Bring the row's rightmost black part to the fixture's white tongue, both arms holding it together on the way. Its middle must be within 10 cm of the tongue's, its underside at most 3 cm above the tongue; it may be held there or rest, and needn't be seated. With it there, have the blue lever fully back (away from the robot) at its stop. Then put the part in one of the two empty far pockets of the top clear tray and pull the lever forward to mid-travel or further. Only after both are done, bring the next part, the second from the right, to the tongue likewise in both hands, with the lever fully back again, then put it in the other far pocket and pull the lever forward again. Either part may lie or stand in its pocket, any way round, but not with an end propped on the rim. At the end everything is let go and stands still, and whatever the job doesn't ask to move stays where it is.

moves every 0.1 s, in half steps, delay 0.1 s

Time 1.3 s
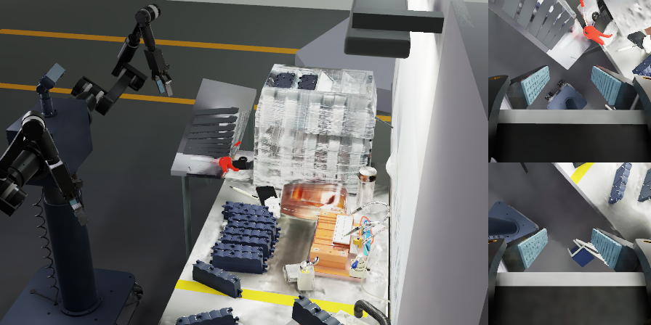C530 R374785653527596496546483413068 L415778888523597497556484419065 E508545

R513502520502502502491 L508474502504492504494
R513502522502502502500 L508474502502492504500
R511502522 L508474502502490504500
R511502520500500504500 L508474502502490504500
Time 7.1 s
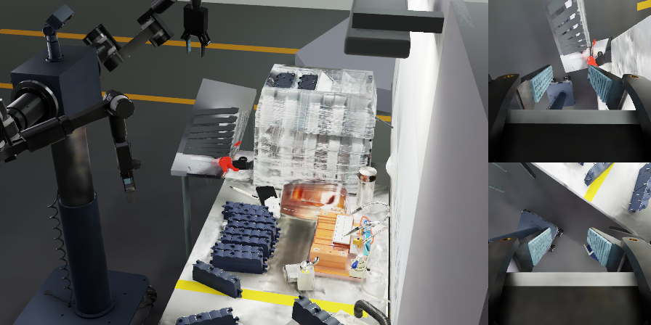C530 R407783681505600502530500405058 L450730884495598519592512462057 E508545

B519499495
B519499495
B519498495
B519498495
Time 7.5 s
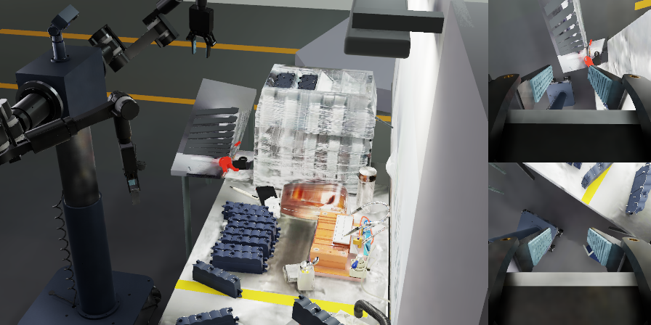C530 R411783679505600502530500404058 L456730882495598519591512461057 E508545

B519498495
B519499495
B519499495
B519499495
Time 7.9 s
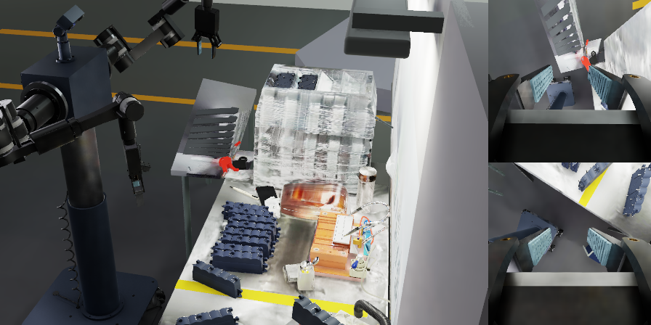C530 R415783677505600502529500404058 L462730879495598519591512460057 E508545

B520498495
B520498495
B520498495
B519499495
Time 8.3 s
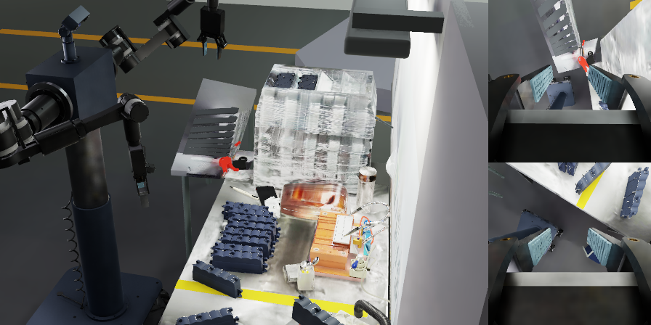C530 R419783675505600501528500404058 L468730877495598519590512459057 E508545

B519499495
B519499495
B519499495
B519498495
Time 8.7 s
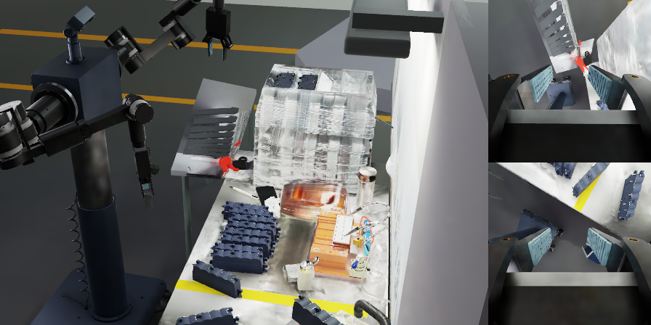C530 R423783673505600501527500404058 L474730874495598519590512458057 E508545

B519498495
B519498495
B519499495
B519499495
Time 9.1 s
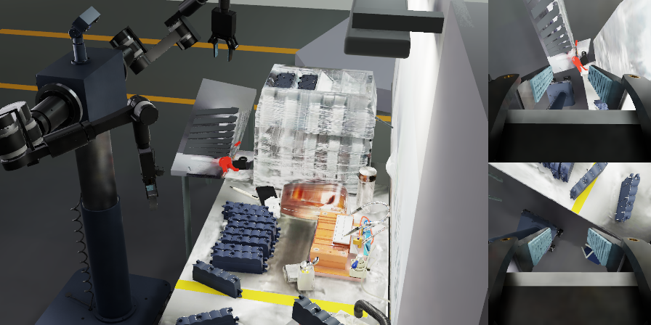C530 R427783671505600501526500403058 L480730872496598519590512457057 E508545

B519499495
B519499495
B519498495
B519498495
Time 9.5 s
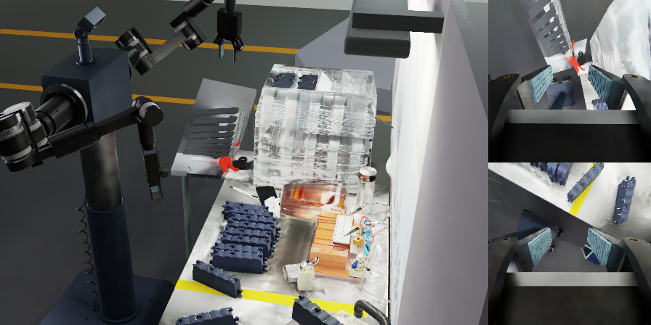C530 R431783669505600501525500403058 L486730869496598519589512457057 E508545

B519498495
B519499495
B519499495
B519499495
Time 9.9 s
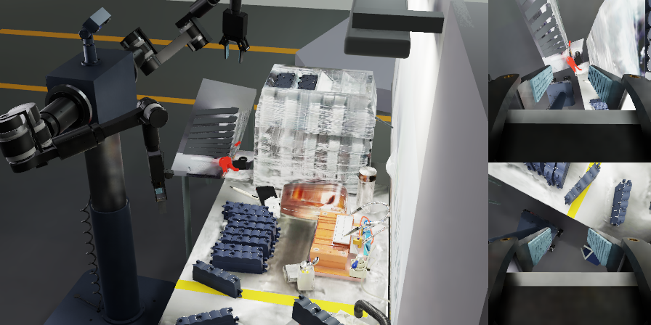C530 R435783667505600501524500403058 L491730866496598519589512456057 E508545

B519499495
B520499495
B520499495
B520498495
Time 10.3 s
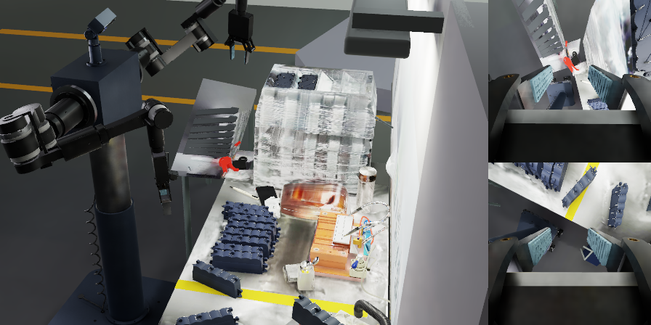C530 R439783664505600501523500403058 L497730864496598519588512455057 E508545

B519498495
B519498495
B519499495
B519499495
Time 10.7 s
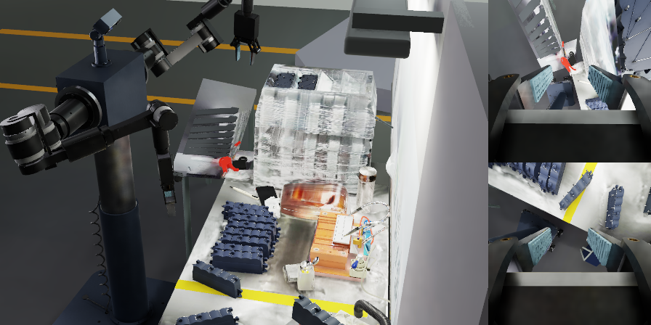C530 R443783662505600501522500402058 L503730861496598519588512454057 E508545

B519499495
B519499495
B519498495
B519498495
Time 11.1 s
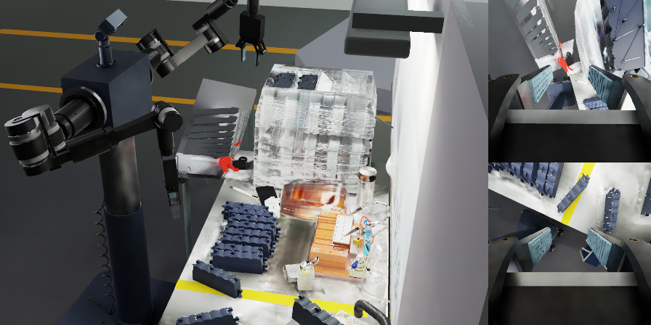C530 R447783660505600501521500402058 L509730858496598519588512453057 E508545

B519498495
B519499495
B519499495
B519499495
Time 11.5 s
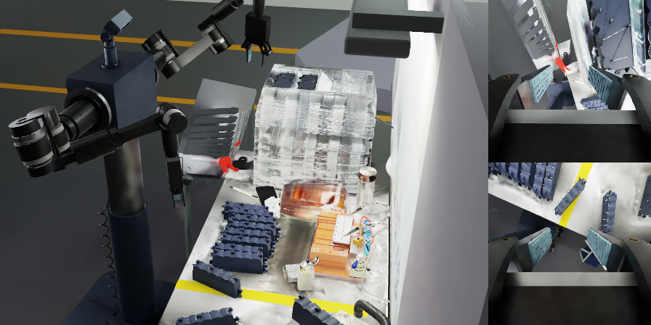C530 R450783657505600501520500402058 L514730855497598519587512452057 E508545

B520499495
B520499495
B520499495
B519499495
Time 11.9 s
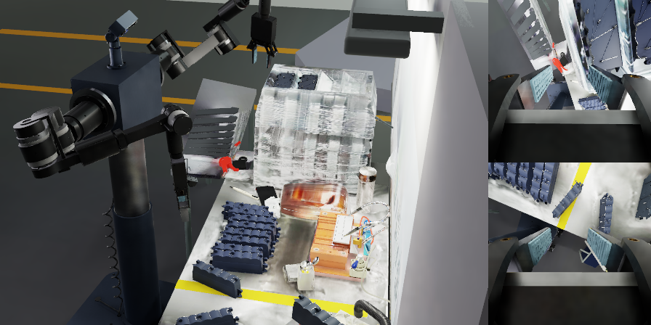C530 R454783655505600501519500402058 L520730852497598519587512452057 E508545

B519498495
B519498495
B519498495
B519499495
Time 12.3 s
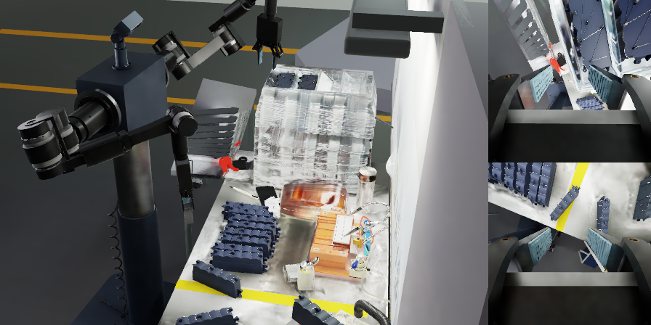C530 R458783653505600501518500402058 L526730849497598519586512451057 E508545

B519499495
B519499495
B519499495
B519499495
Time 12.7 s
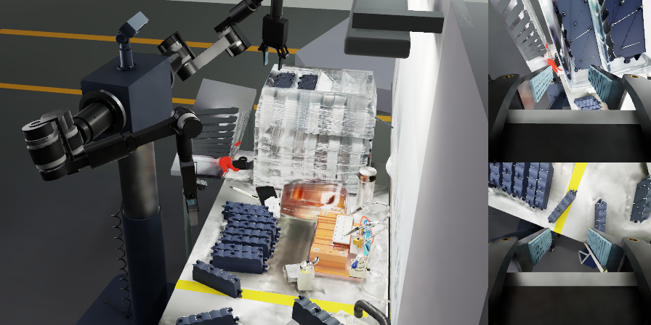C530 R462783650505600501517500402058 L531730846497598519586512450057 E508545

B519499495
B519499495
B520498495
B515498497
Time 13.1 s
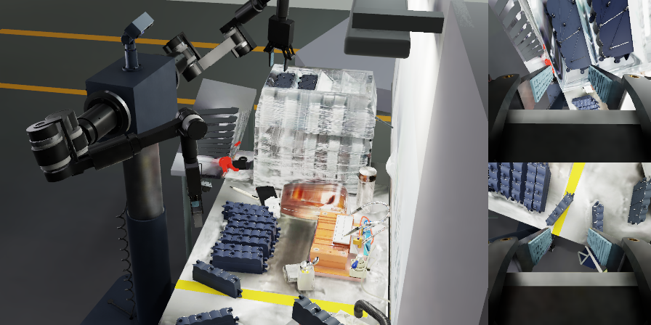C530 R465783648505600501516500401058 L537730843497598519585512449057 E508545

B510499498
B505499499
hold
hold
